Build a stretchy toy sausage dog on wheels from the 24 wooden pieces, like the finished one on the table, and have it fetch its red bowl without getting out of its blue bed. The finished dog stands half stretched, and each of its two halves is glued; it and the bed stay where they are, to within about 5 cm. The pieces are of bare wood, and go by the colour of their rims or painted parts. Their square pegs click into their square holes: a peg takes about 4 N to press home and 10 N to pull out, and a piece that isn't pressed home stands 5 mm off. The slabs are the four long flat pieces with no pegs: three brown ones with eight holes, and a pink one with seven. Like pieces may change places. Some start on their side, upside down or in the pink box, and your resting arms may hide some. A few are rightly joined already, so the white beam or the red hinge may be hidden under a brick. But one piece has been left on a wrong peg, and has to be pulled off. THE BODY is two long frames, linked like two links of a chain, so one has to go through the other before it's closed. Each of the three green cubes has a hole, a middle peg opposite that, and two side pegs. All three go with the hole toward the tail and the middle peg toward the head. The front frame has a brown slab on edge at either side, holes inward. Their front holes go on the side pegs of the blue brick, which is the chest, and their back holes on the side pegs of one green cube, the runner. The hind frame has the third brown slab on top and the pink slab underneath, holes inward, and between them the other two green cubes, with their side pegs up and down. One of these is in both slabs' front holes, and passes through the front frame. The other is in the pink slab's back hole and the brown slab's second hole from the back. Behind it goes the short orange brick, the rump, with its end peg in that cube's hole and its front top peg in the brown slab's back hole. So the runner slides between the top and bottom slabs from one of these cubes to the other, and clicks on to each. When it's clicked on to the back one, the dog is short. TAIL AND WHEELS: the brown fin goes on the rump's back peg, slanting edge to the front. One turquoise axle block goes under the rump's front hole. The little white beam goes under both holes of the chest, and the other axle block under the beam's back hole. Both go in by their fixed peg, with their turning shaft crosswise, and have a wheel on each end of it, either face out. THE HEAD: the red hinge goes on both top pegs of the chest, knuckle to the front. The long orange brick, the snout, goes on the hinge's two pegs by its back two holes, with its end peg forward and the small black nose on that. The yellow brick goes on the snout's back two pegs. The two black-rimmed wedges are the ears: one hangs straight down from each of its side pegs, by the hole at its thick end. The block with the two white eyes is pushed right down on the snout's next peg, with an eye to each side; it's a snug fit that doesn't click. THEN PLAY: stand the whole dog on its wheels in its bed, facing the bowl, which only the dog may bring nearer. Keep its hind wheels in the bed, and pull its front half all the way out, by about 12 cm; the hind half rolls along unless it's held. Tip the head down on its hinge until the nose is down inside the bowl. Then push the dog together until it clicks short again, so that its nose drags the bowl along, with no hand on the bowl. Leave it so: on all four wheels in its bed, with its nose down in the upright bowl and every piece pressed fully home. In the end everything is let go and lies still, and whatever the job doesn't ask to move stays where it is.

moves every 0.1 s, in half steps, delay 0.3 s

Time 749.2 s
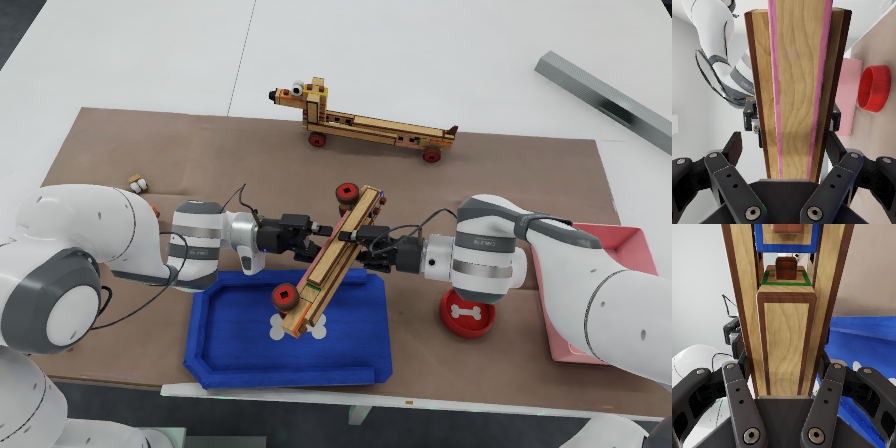C558 R503699358405518524516598490064e598608260 L503697356596482479516598491084e404620298

R500494506 L502504498
R502496504
R516494497498504496490 L472506504
R531490488495506490490 L443510511
R529492482489514483490 L414512511508506500500
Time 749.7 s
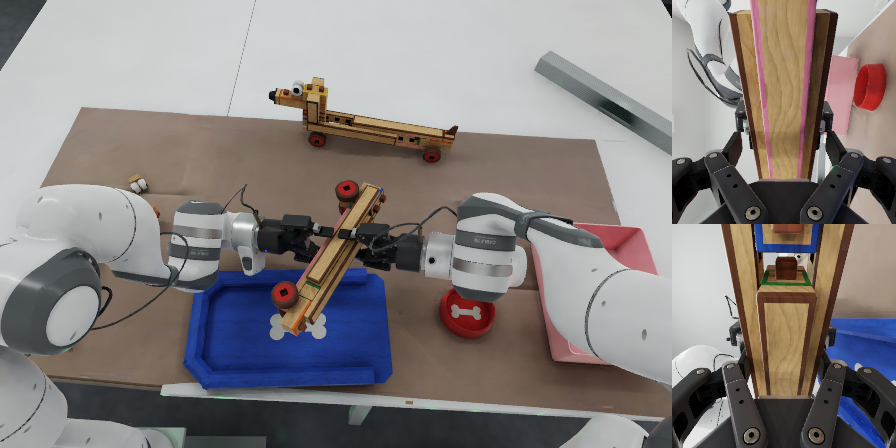C558 R503698358405518524516598491064e598608260 L504698356596484479515598491084e404620298

R520494471485520477490 L396512504518514501500
R508496463485518479490 L406506499520516499500
R495502456481518479490 L409504493526520500500
R490510459479522477490 L413502487530524500500
R490516465481520479490 L425500488528522500500
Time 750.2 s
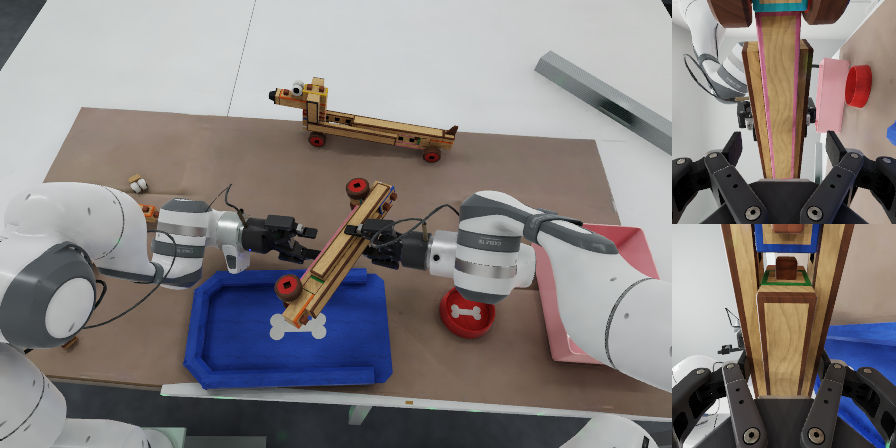C558 R507697360409527531524596486064e602608256 L493701357596486477513599495084e401620298

R486518465479522479490 L419500487530524500500
R484516467479524479490 L415502483532526500500
R487514475481522483490 L421502483530524500500
R483512475479522483490 L415500485530524500471
R481512475477524481490 L411502481532524500471
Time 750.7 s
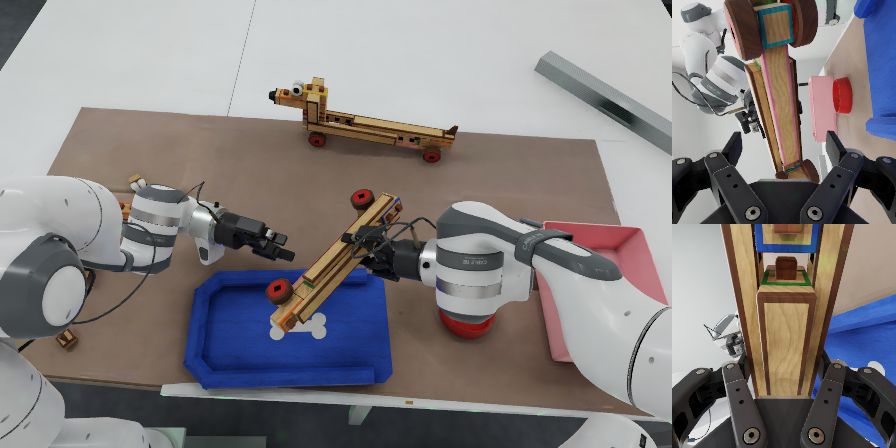C558 R507699355419544539536589473064e606607250 L478702354593494463511599510084e397620299

R483512479479520481490 L419500483528522500471
R479512477479522479490 L415500481530524502488
R481514481481518483490 L409500479530526502500
R485518481483518485490 L431498484524520501500
R489526479485514485490 L441496489518516501500
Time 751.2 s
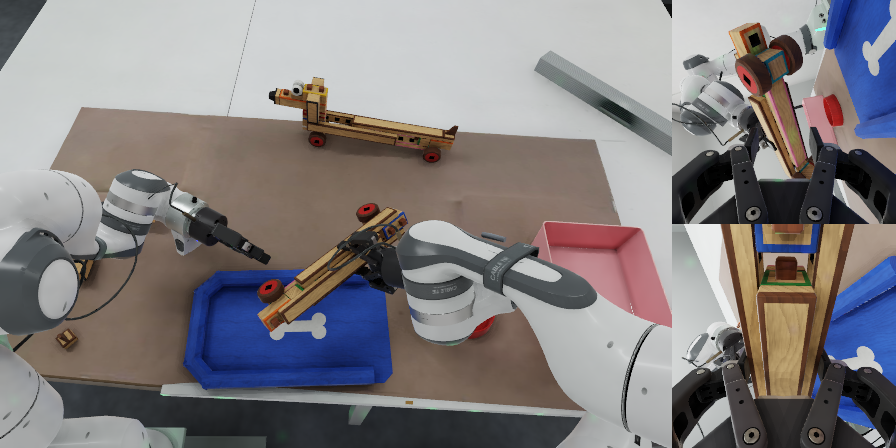C558 R506700351430557543540581457064e605607249 L465704350588502452512596526054e395620298

R491530478483514485490 L435498484522518501500
R495532482485514485490 L447500485516516501500
R499534480481518483490 L429500484522520501500
R499534480481516483490 L433498486520518501500
R499536478475520481490 L417500481524522503500
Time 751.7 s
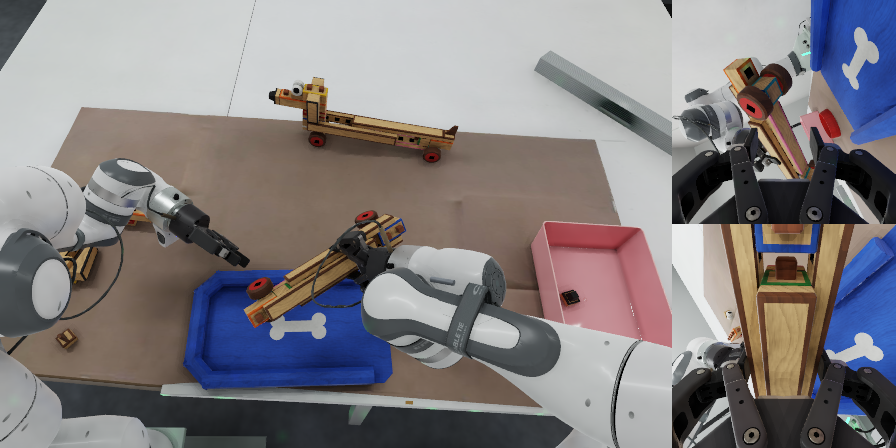C558 R502700348440568543541572444064e603607247 L452705347582513444513591540055e393619296

R499536476473524482490 L407500479528524502500
R499530478475522483490 L413498479526522502500
R497522478473522486490 L409496479528524502500
R493516478471524486490 L405498477530524502500
R493512482473522488490 L415498479526522502500
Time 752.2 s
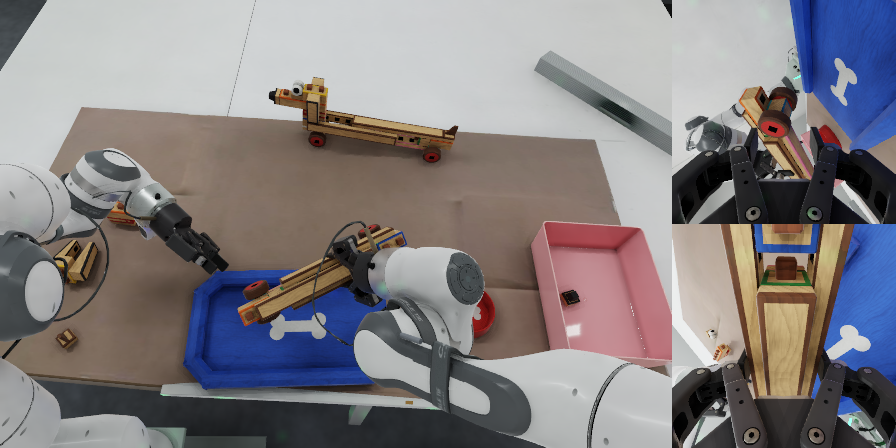C558 R501704345453579540540559430064e597608240 L440706344575524438516584552055e392617294

R491512484473522488490 L411498477528524502500
R489516483471524488490 L406500475528524502500
R489516485473522490490 L417500479526522502500
R487518487471522490490 L413500479528522504500
R483522487469522490490 L407504477530524504500
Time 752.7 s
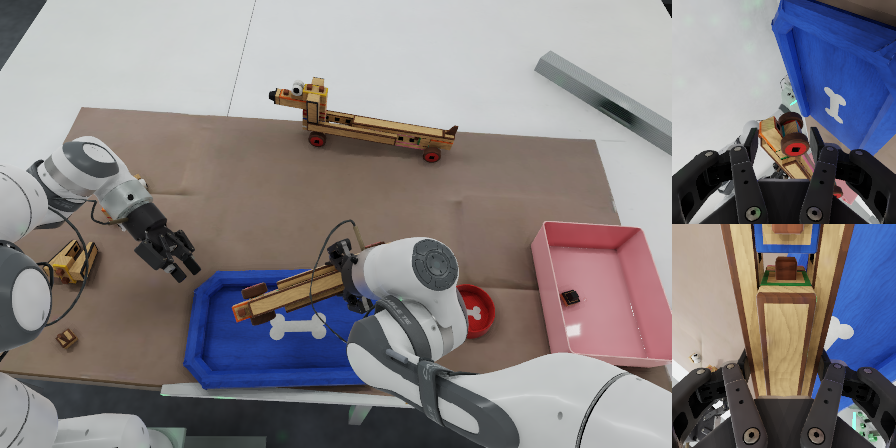C558 R501706341465588532534544417064e593608237 L425707340565538435522573565055e391615289

R481524491471520492490 L417506479528522504500
R478528493467522492490 L412506475528522504500
R476534493466522494490 L408508471530522504500
R476534495468520494490 L418508471528520504500
R474536500466520496490 L414508469530520502500
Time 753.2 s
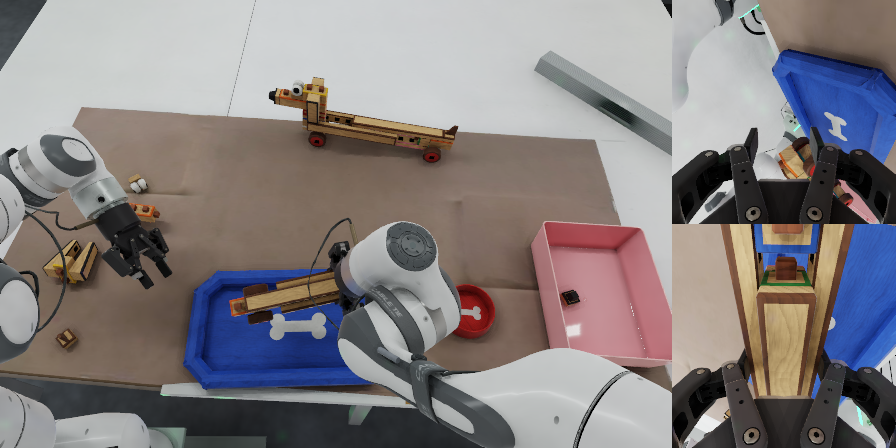C558 R501707337474594522523528407064e591608238 L410708337555551434530561573055e391613283

R476538497464522496490 L410508465530522504500
R476536499466520496490 L418508467528520504500
R476558499474514498490 L416508467528522504500
R478580501480510499490 L412508465530522504500
R480584499484506499490 L420508469528520504500
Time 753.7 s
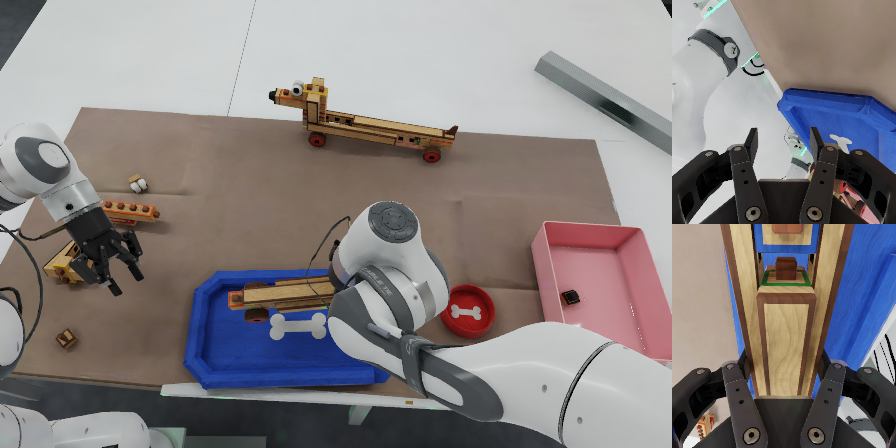C558 R500710335479597508510511401064e589608244 L394709334545565439539547579055e391611275

R482568501490504499490 L416506467528522504500
R484550501492502498490 L412508465530524504500
R486532499 L420506469528522502500
R486522499 L418506467530522502500
R486518499 L412508465530522504500
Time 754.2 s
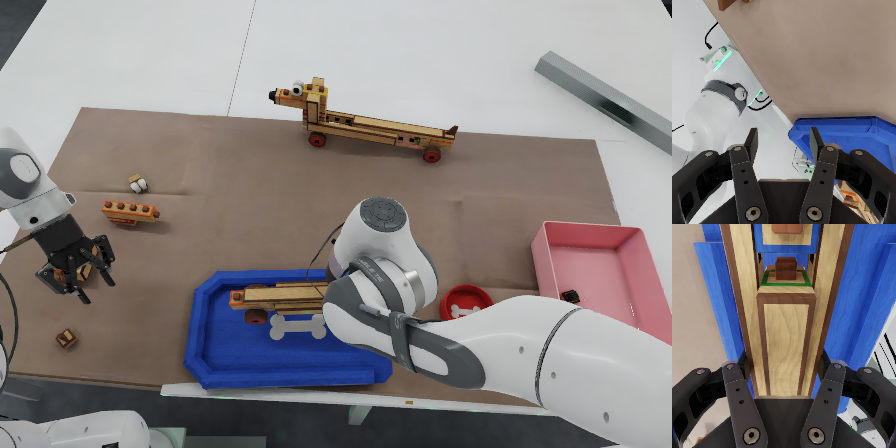C558 R499719335480598501504501400064e587608253 L380711331536576447548534581055e392609266

R486518499 L420506467526520504500
R486518501 L418510467530522504500
R488514503 L416516467532524506500
R490510505 L430516470526522504500
R494504504 L434524468528522504500
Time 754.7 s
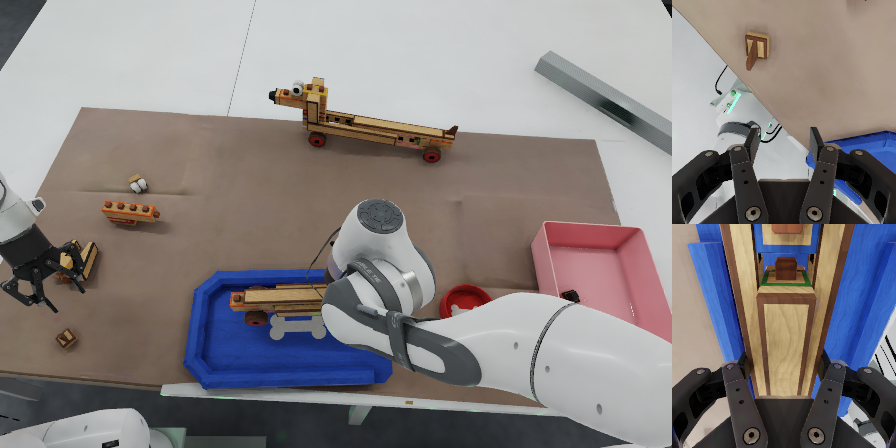C558 R499720334481598500503501400064e586609254 L366712328529585457557521579055e392609256

L440530471528522504500
R502496500 L444534473526522504500
R504496498 L462538472520516503500
R506496498 L479536475514512503500
R506496498 L489534479508508504500
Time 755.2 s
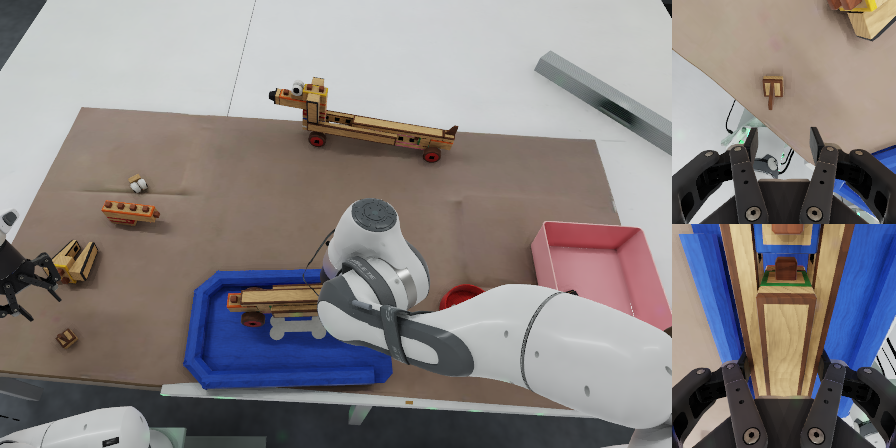C558 R497723335480598498504499400064e585609258 L353716325522593471567508574055e393609247

R506496498 L493528482504508504500e507502488
R506496498 L491524482504506502500
R506496498 L489520483504506502500
R506496498 L489518485502506502500
R506496498 L491518484502504504500
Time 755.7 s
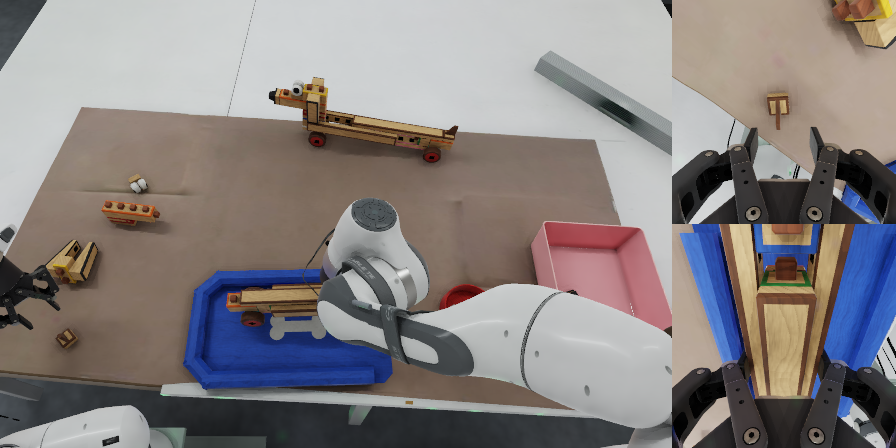C558 R497723335480598498504499400064e585609258 L349723323520596479571501570055e394610243

R506496498 L491514486
R506496498 L491510486
R506498498 L489504487
R506500496 L489500487
R506502496 L489498487
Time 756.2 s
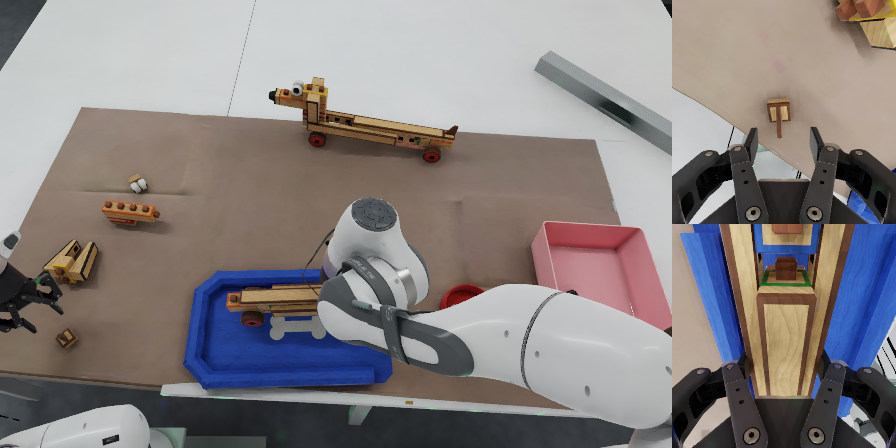C558 R497722335480598498504499400064e585609258 L349727322519596481572500569055e394610243

R506502496 L489498487
R504502498 L489498487
L491498488
L496498492
L498498496
